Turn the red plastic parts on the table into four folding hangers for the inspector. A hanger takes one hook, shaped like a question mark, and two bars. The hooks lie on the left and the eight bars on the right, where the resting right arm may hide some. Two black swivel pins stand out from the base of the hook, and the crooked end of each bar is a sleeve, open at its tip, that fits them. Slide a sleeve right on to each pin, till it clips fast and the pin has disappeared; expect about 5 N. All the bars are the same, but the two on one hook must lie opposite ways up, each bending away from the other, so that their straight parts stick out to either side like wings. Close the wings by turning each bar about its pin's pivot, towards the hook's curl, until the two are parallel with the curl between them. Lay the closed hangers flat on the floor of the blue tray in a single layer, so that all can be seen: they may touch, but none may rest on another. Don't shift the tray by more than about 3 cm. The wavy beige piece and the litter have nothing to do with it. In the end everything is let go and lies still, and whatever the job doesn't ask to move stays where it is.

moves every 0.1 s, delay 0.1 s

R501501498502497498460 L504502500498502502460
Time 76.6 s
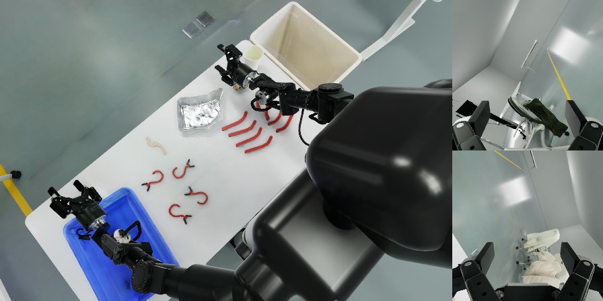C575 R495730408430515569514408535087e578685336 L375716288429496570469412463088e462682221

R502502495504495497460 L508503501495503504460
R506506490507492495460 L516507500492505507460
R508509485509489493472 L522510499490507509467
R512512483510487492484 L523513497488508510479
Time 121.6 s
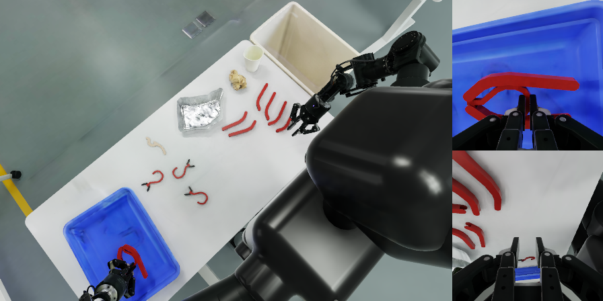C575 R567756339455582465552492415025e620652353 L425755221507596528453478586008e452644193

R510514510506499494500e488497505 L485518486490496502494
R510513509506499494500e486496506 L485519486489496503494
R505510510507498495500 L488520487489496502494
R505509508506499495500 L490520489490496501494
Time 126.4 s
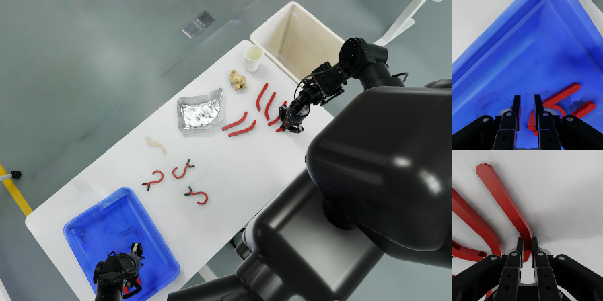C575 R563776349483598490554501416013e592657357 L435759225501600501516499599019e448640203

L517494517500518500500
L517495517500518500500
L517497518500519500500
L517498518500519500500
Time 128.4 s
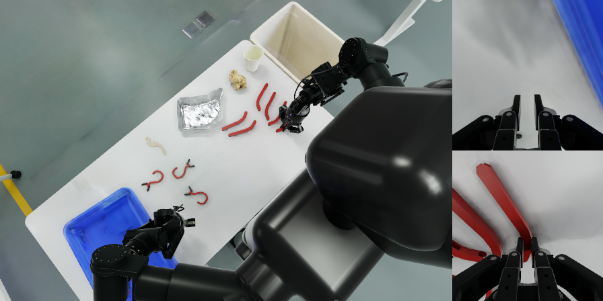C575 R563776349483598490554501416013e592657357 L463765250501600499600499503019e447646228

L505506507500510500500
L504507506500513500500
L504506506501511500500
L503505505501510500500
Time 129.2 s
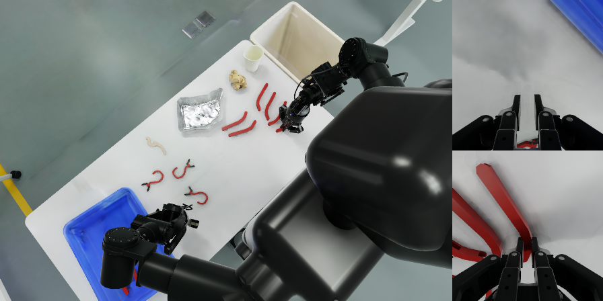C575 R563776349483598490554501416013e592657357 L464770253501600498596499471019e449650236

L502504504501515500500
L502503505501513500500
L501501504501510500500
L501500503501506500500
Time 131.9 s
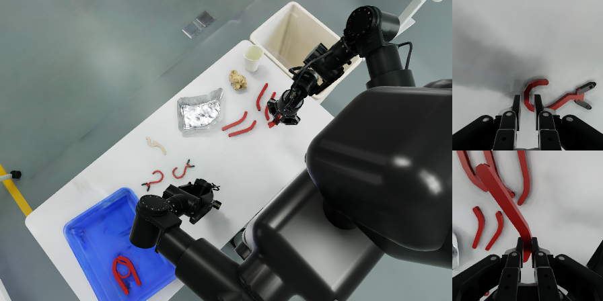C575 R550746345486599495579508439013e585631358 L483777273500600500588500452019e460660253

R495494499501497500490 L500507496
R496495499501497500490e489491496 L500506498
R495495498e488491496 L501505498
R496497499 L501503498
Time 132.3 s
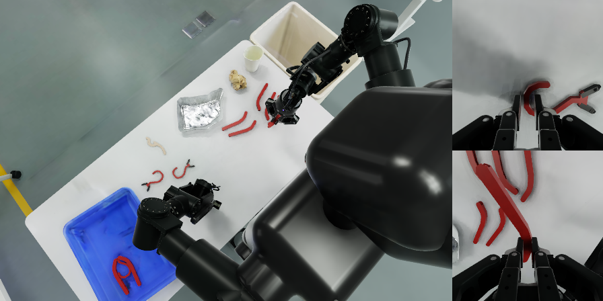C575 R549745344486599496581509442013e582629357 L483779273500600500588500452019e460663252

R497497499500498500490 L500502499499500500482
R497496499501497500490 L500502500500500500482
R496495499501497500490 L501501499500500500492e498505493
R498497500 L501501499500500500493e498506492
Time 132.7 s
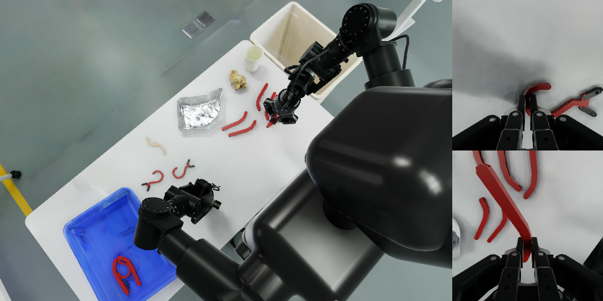C575 R547743344486599496583510445013e580627356 L483779273500600500587500452008e461664252

L500502496499499500493
Re494497498 L499501496
Re494497498 L499501497
L499501497
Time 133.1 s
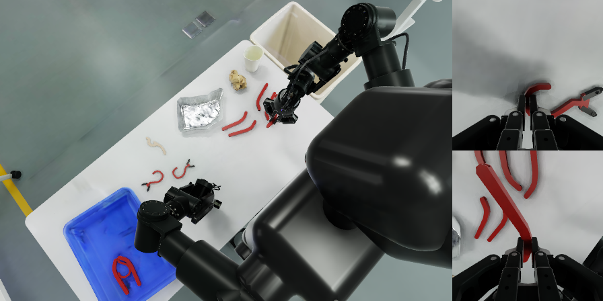C575 R547743344486599496583510445013e580626356 L483779273500600500588500452008e460664251

L499501497
L499501497
L499501497
L499501497
L499501497
L499501497
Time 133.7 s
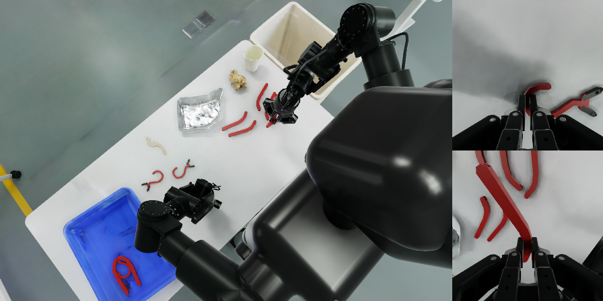C575 R547743344486599496583510445013e579626356 L483779273500600500588500452008e460664251

R499499500501498500490 L499491497
R498498500501496500490 L499482498499502501494
R496495498502493500490 L500471505501509502494
R494493498503491500490 L502466509501514504494
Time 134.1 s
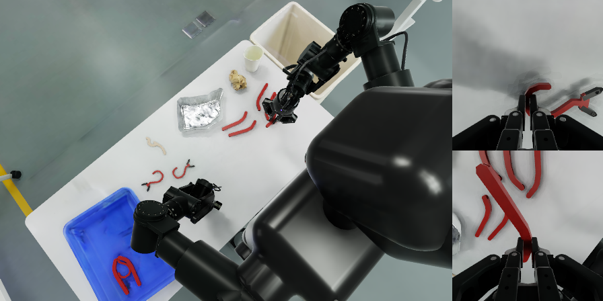C575 R546742344486599497586511450013e578625355 L484773272499600499585500447008e459660251

R496495499502494500490 L500478508501509503494
R492490498503493500490e486487491 L502479510501510504494
R487484496504489500490e481481487 L505472511501515505494
R478477495504486501490 L509466515502518505494
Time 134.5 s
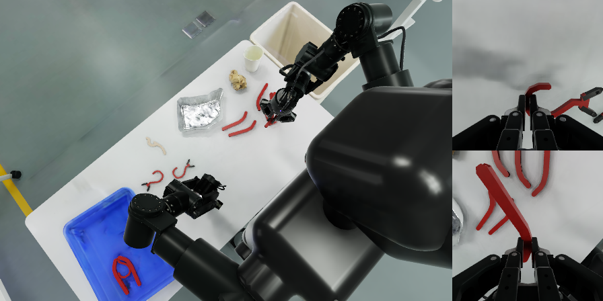C575 R542737343486599499591513461013e574620352 L484763275493600499574504433008e459651255

R477475495504486500490 L507466517502519505494
R474473495505486501490 L508466517502519505494
R473471494505486501490 L508466517502518506494e517464521
R473470493505487501490e484474475 L509466518502519506494e521461522
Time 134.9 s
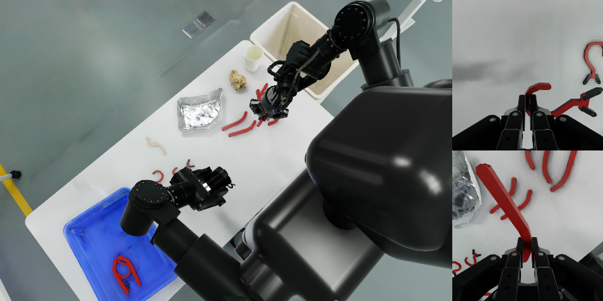C575 R533727341486599502597515480013e568611345 L487749280486599502554510417008e463640261

R472470494505487501490e484475473 L510465520502520506494
R473470495505486500490 L510465519502519506494
R472470494505486501490 L510465518502519505494
R474472494505486501490 L510466518502519505494e527461508
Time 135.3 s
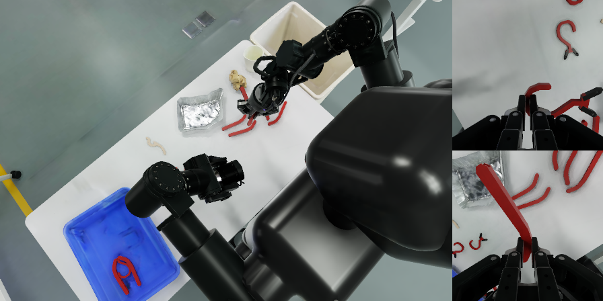C575 R524717338484599505599516497013e564604337 L490737286481598507532513406008e470627267

R476474494505487501490e490483473 L510466519502519506494e530461506
R477476494505487501490e489484472 L510466520502519507494
R478477495506486500490 L511467519502519506494
R482480494505487500490 L510469517502519505494
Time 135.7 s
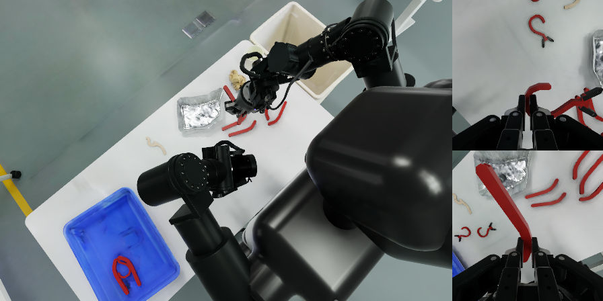C575 R514705336482598508597516519013e561597327 L493722293476596514502515401008e482611268

R483483493505488501490 L509471516502519505494
R489489495504491501490e495493482 L508477513502516505494
R493493496502494500490e495495484 L506483510502513504494
R496496498502496500490 L505487507501511503494
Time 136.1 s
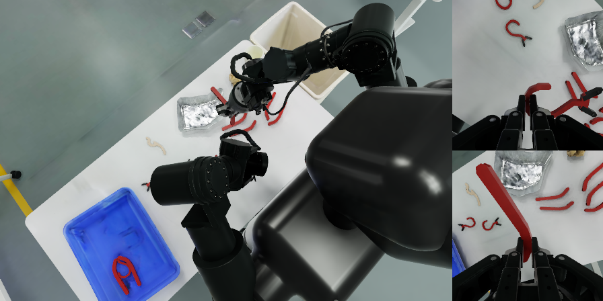C575 R509700333480598510593516532013e559595322 L496713299474594521479515403008e488603266

R497497498502497500490 L505490506501508502494e497497497
R498498498501497500490 L505492506502508502494e495500497
R498498497501497500490 L504494504501509502494
R498498497e498498492 L504494504501510502494
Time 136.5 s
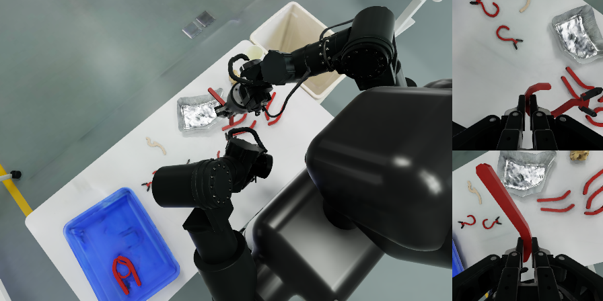C575 R508700333480597511592515535013e559594320 L497710300473593524468515406008e490601265

R499499498501498500490 L503494505501508502494
R500500498 L503496503501507502494
R500501496 L503497503501508502494e500499499
R500501496 L503498503501506501494
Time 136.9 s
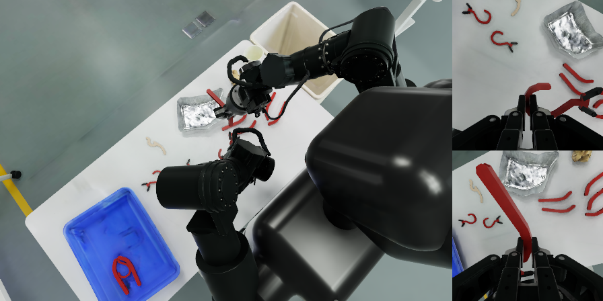C575 R508699332479597511592515537013e558594318 L497709302472592527456513411008e492599264

L503498502
L504499502
L504499503
L503499503
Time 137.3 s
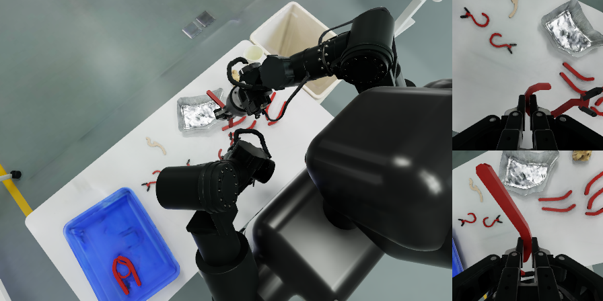C575 R508699331480597511591515537013e558594318 L497709301472592528455513412008e491599264

L503499503
L502499502
hold
hold
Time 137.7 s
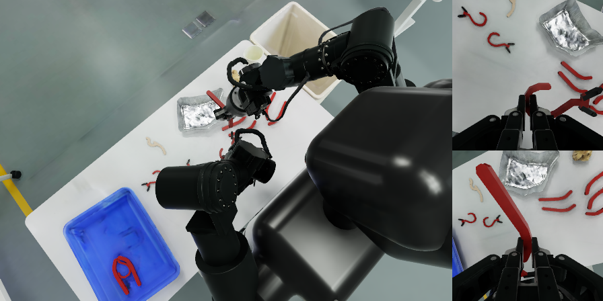C575 R508699331479597511591515538013e558594318 L498708302473592529454514412008e491599264

hold
R501501499
R502502497500501501490
R503502496
R503502496499501500490
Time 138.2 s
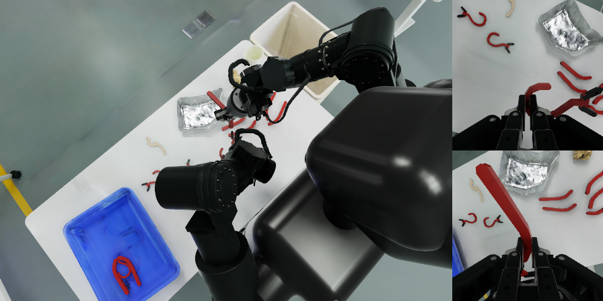C575 R508700330479597511592516537013e558593317 L498708302473592529454514412008e491599264

R501502495
R500502494
R501502495
R501502495
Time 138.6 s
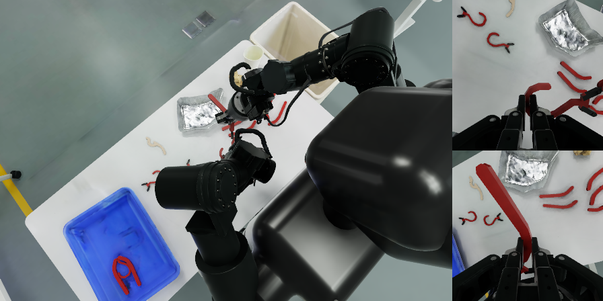C575 R509701328479597511592516536013e558593317 L498708302473592529454514412008e491599264

R500502495
R500502494e501501505
R500502494e501501505
R501502495
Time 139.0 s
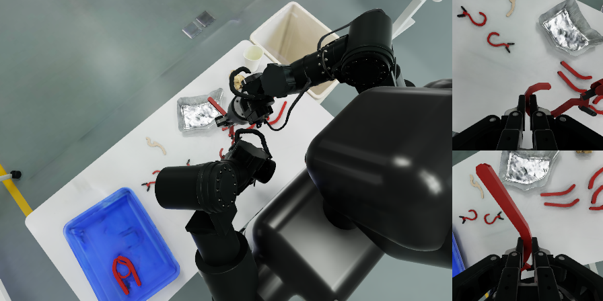C575 R508701326478597511592516536013e558593317 L498708302473592529454514412008e491599264

R501502496
R501502495
R501502495
R501503494
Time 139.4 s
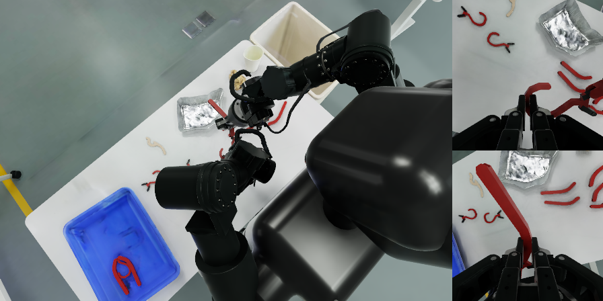C575 R509702324479597511592516536013e557594317 L498708302473592529454514412008e491599264

R501503494499500500490
R501503493e501502507
R501503493498499500490e501503508
R501503494
